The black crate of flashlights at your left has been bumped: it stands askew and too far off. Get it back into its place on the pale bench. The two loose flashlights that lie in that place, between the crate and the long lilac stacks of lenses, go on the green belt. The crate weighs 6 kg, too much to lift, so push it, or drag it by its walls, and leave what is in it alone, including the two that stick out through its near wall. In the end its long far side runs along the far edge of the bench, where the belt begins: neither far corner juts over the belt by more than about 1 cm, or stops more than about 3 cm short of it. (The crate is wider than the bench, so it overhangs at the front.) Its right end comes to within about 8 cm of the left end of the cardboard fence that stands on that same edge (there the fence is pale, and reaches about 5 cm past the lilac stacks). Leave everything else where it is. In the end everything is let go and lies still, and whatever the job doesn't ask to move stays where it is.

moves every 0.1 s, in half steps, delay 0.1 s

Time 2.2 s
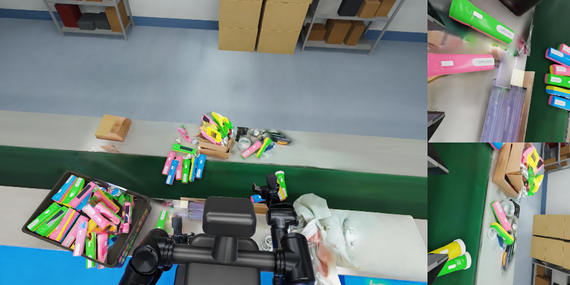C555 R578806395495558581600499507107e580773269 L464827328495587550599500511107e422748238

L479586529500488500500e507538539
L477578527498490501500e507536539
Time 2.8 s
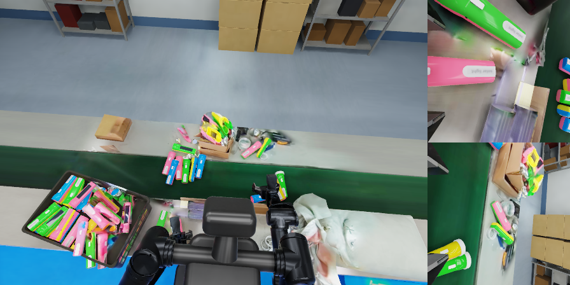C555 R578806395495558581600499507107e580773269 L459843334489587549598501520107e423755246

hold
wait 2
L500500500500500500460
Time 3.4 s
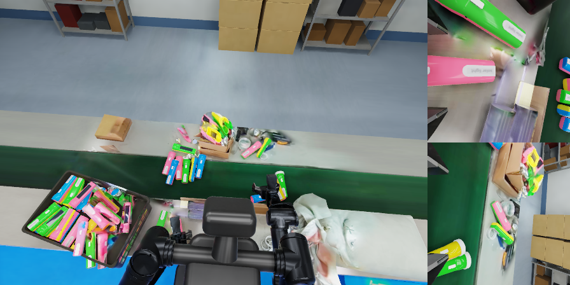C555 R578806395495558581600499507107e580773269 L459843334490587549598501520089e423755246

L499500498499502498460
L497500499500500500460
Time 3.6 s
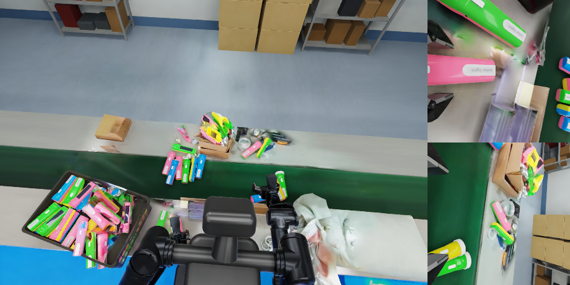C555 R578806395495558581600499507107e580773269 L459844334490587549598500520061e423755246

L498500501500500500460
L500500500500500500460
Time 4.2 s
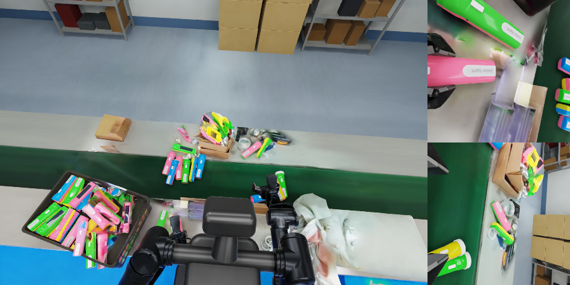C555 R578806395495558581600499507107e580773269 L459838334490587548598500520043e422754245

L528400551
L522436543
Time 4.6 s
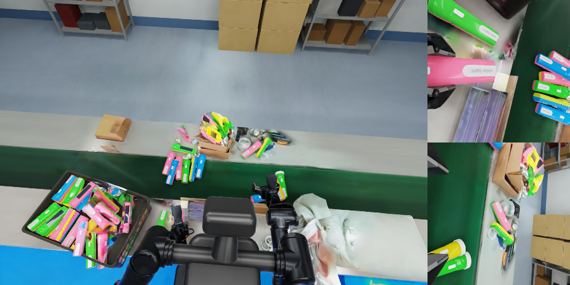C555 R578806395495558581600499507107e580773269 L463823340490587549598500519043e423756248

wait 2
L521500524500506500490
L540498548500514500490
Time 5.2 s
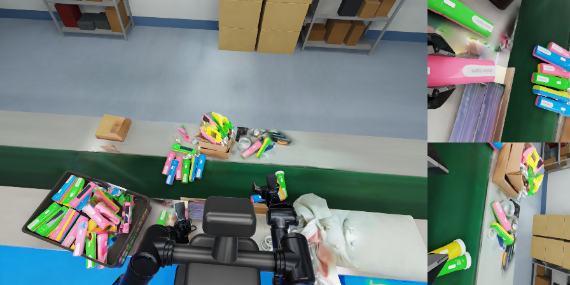C555 R578806395495558581600499507107e580773269 L467823345493587549599501514043e424760254

L547498555502516499490
L550496560502516499490
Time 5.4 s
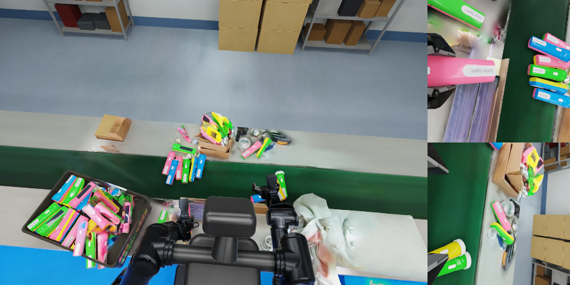C555 R578806395495558581600499507107e580773269 L471823350495587549600501508043e426764260

L550496563502516499490
L553494563502516499490
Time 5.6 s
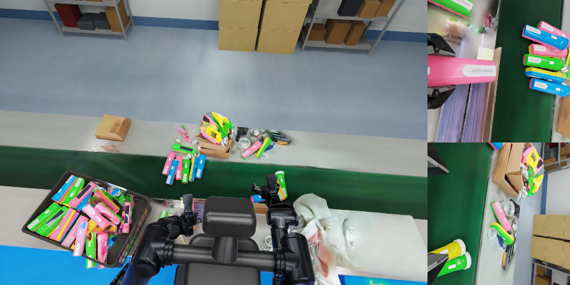C555 R578806395495558581600499507107e580773269 L477823357499587549600501501043e429768269

L550494563502516499490
L550494560502516499490
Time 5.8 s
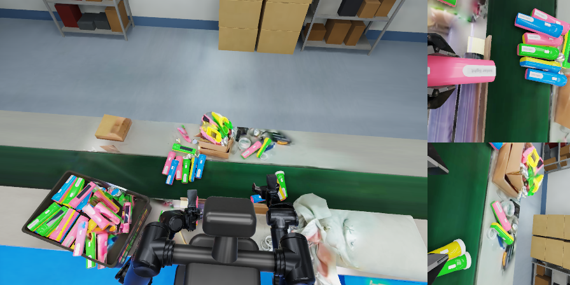C555 R578806395495558581600499507107e580773269 L481823362501587549600500497043e431770274

L550496560502518499490
L552496559502518499490e512506581
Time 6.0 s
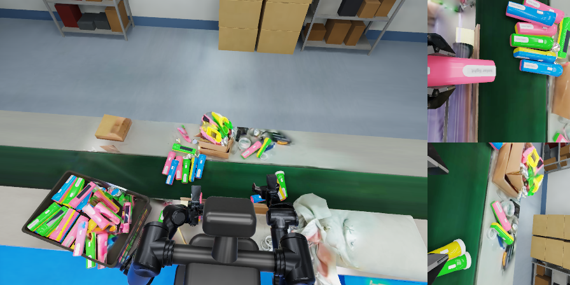C555 R578806395495558581600499507107e580773269 L486822367504587549600500491043e433771281

L550494560503516501490e511500584
L547496562501516502490
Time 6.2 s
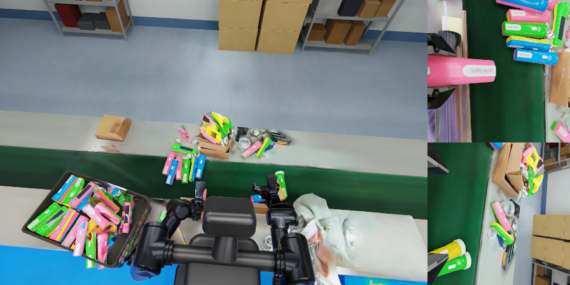C555 R578806395495558581600499507107e580773269 L491822373508587549599500485043e435772289

L548496560500518500490
L550494560502518499490
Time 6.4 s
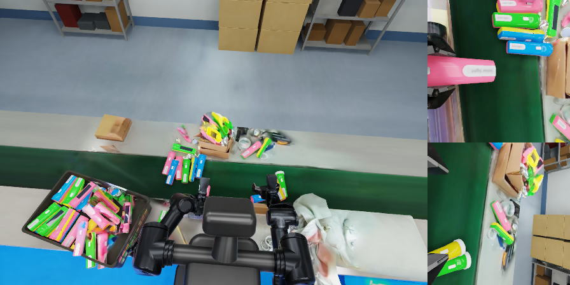C555 R578806395495558581600499507107e580773269 L496822378510587548598500479043e437772297

L550494560503516501490
L549494558503516501490
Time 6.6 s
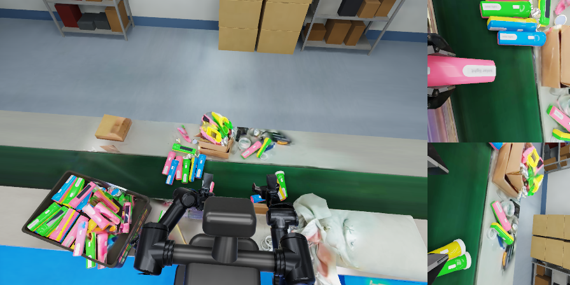C555 R578806395495558581600499507107e580773269 L501822384514587547596500473043e439771304

L549494558501516502490e516474581
L548496560501516502490e516468584
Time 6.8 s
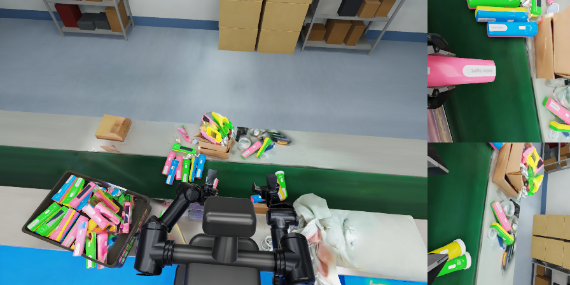C555 R578806395495558581600499507107e580773269 L506822390516587547595499468043e442769311

L544496562503518501490
L543508560501516502490
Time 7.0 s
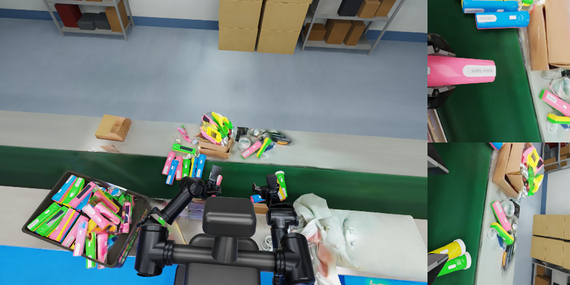C555 R578806395495558581600499507107e580773269 L511822395519587546592499462043e444766319

L546516558501516502490
L546520553501516502490
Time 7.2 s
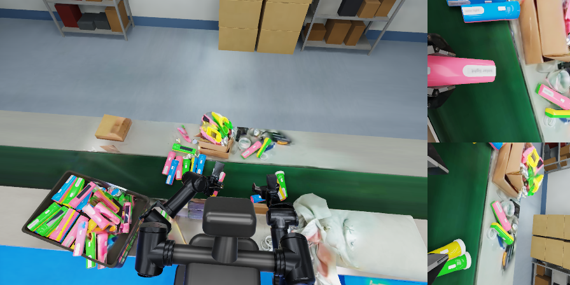C555 R578806395495558581600499507107e580773269 L515824401522587544590499457043e447763326

L529538539501510502490
L516558523
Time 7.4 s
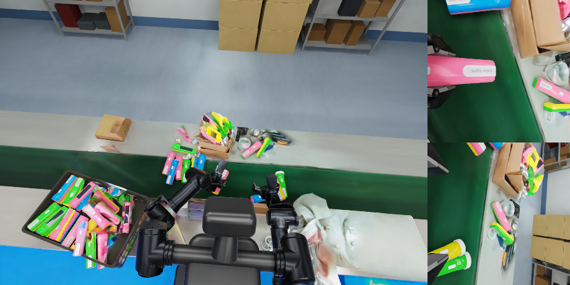C555 R578806395495558581600499507107e580773269 L519826406524587544588499452043e450760330

L508570509499504503490e518486519
L507570503e517490515
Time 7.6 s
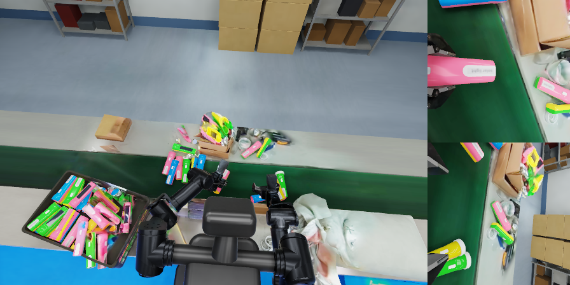C555 R578806395495558581600499507107e580773269 L521833408525587543587499451043e453759332

L498570504
L497548499
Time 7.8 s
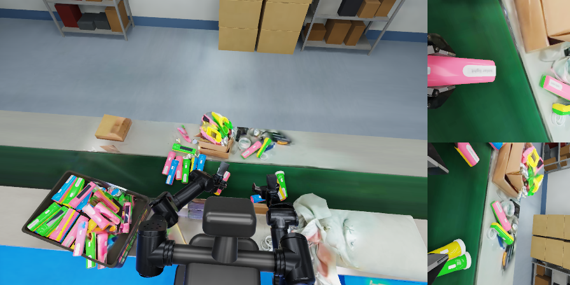C555 R578806395495558581600499507107e580773269 L521840409525587543587500450043e455758334

L498540497
L501540502
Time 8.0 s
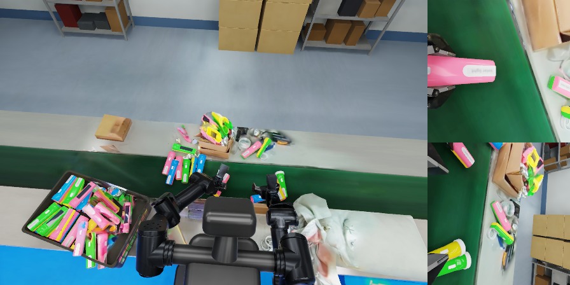C555 R578806395495558581600499507107e580773269 L521844408525587543587500450043e457758334

L501530497501500502525
L501510497501500502525
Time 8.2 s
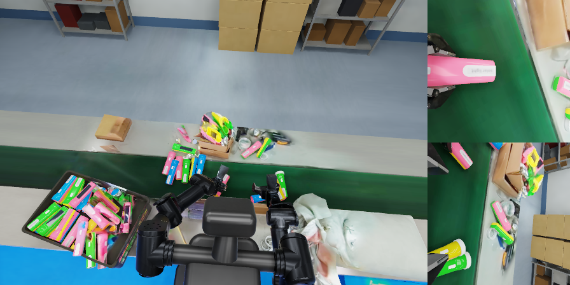C555 R578806395495558581600499507107e580773269 L521848408525587543587500450043e459758334

L500500500500500500522e494492509
L500500500500500500506e492492510
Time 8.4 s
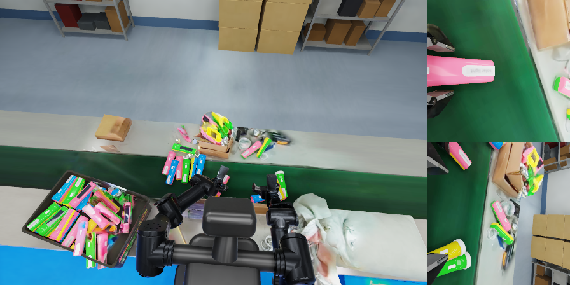C555 R578806395495558581600499507107e580773269 L522849408525587543587499451065e459757334

L492454506
L494410502
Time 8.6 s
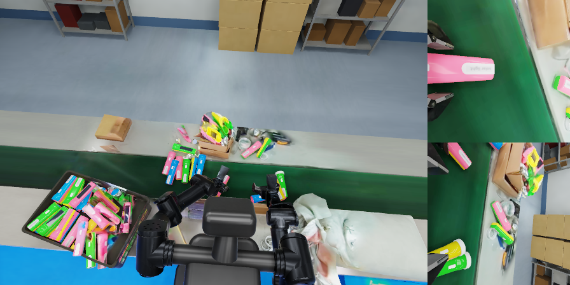C555 R578806395495558581600499507107e580773269 L521847408524587543587500451066e458757335

L498384497
L492384488
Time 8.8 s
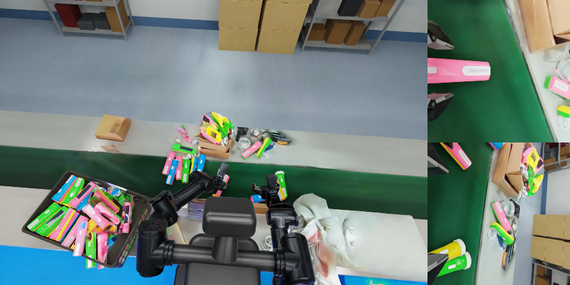C555 R578806395495558581600499507107e580773269 L521837408523587543587501451066e453757335

L481392469
L475396456
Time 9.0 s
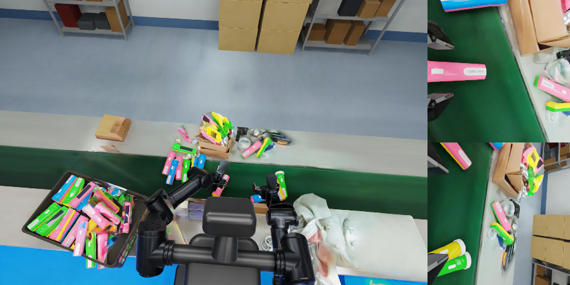C555 R578806395495558581600499507107e580773269 L519826406524587544587501451066e447757334

L484442470
L498482489
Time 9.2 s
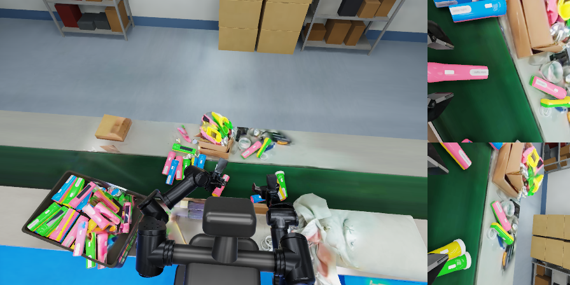C555 R578806395495558581600499507107e580773269 L517816402524587544587501451066e443757333

L502504492
L503504493
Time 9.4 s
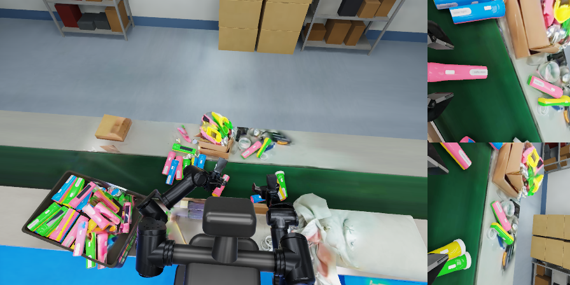C555 R578806395495558581600499507107e580773269 L517815402524586544587501451066e442757332

L501502494
L501502494
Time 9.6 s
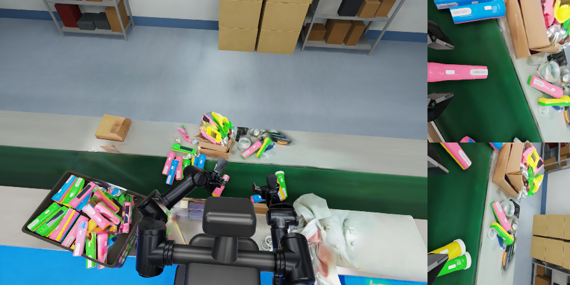C555 R578806395495558581600499507107e580773269 L517815402524586544587501451066e442757332

hold
hold
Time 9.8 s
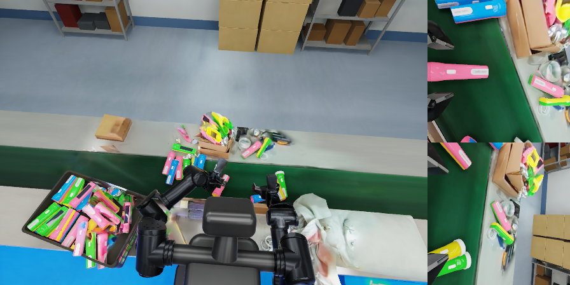C555 R578806395495558581600499507107e580773269 L517815401524587544587500451066e442757332

hold
hold
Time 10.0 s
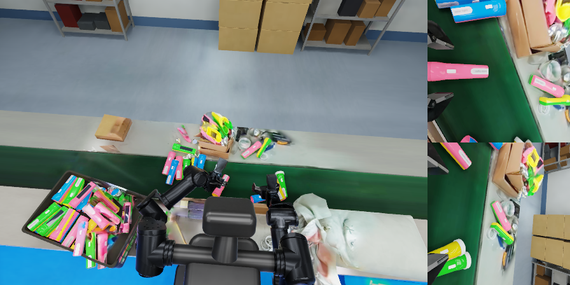C555 R578806395495558581600499507107e580773269 L517815401524587544587500451066e442758332

hold
L501502497e499502498
L503506491498500494500e498508489
L503510479496498491500e494518473
L497516471494496487500e491528458
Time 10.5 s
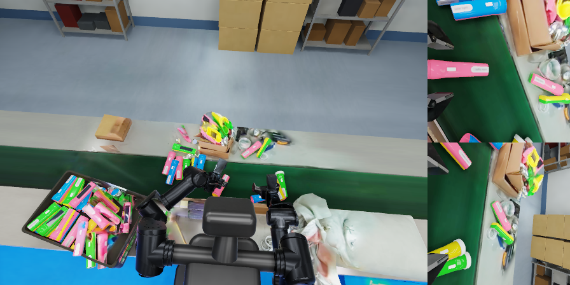C555 R578806395495558581600499507107e580773269 L517816400527586543587498451066e441758331

L495520460493494483500e486534444
L487524453493492478500e481538429
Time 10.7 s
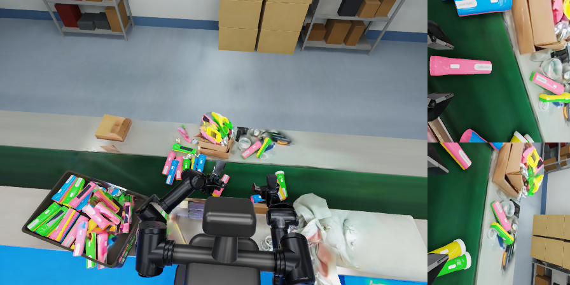C555 R578806395495558581600499507107e580773269 L517817397530586542587493452066e440761327

L475528449493488478500e479538415
L458528449494484480500e478536404
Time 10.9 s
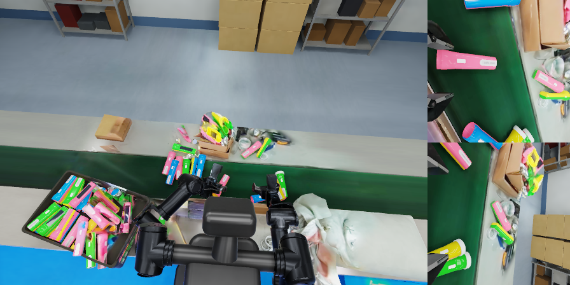C555 R578806395495558581600499507107e580773269 L515820392537583541588483456066e438766317

L443528444494484480500e476532393
L425530442494482485500e472524384
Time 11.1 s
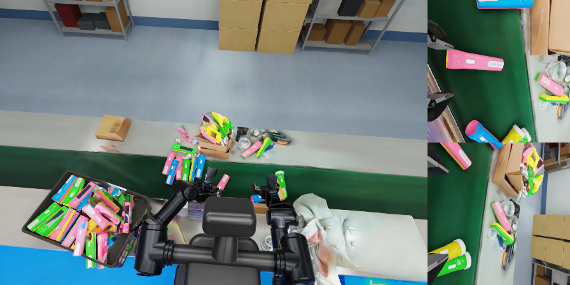C555 R578806395495558581600499507107e580773269 L512822388540582542589478459066e436768310

L405532439495480489500e470514378
L392530433497480492500e469502372
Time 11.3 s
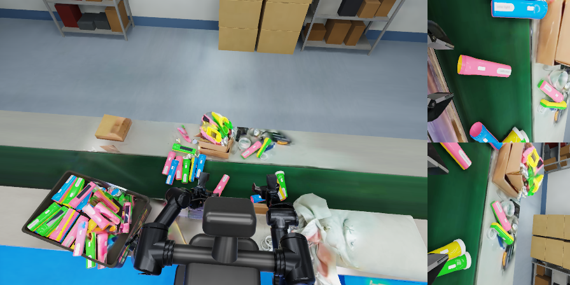C555 R578806395495558581600499507107e580773269 L504824383542580543590473465066e433770298

L374526428499480498500e468490367
L364522421499480506500e468478367
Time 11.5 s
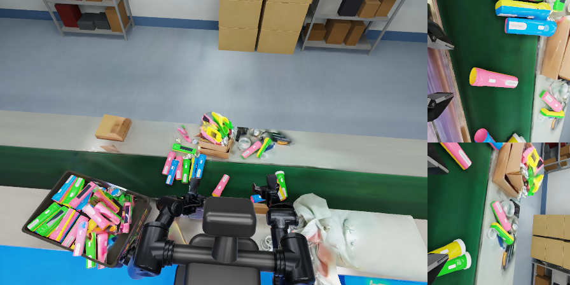C555 R578806395495558581600499507107e580773269 L493826377540579546591470471066e430770286

L356514416500482510500e467464373
L356506412499488513500e469454379
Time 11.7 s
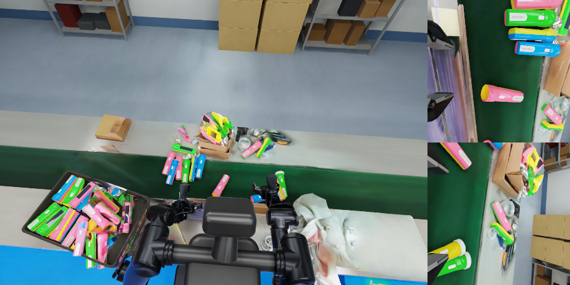C555 R578806395495558581600499507107e580773269 L479828369536579549593473477066e427768273

L356498409500490517500e471444387
L365488411499494520500e472438398
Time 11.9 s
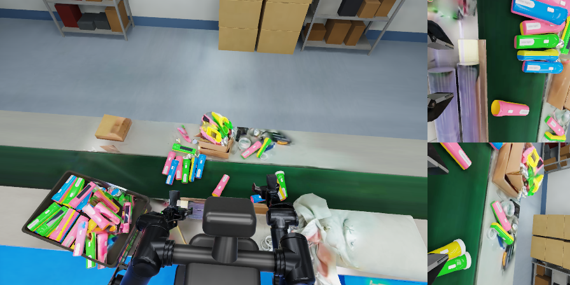C555 R578806395495558581600499507107e580773269 L462827359528581551596479481066e423762259

L378482413497498521500e474434411
L390474423497500521500e477434424
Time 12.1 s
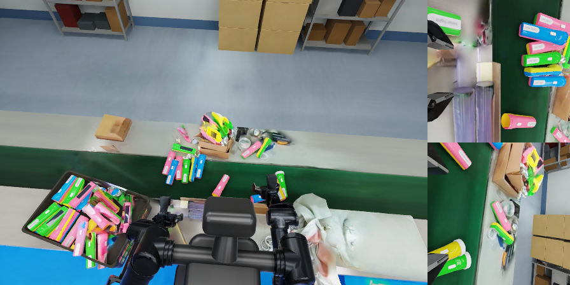C555 R578806395495558581600499507107e580773269 L452826353524583551597484481066e421757251

L405472431496502519500e481438436
L422472442496502519500e484442448
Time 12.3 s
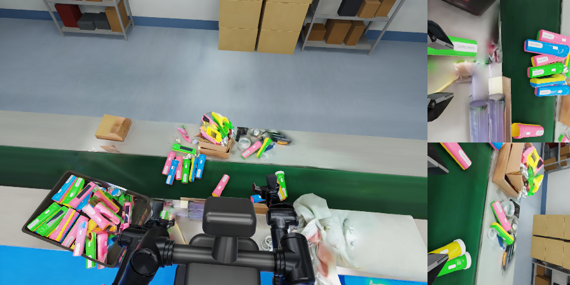C555 R578806395495558581600499507107e580773269 L442823346518584551598490481066e419751244

L440474454497504517500e487452460
L458480466498504511500e491462472
